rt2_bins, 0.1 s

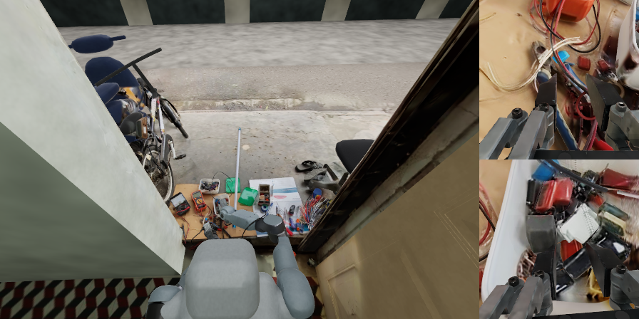R 670 92 44, 56 19 -80, 33 -94 0, 31. L 539 188 66, 78 29 -55, 46 -87 19, 27. Camera -76 -37 1345, 70 -1 -71, -3 -100 -1

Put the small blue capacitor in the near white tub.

0 127 128 128 128 128 128 180 128 128 128 128 128 128 189
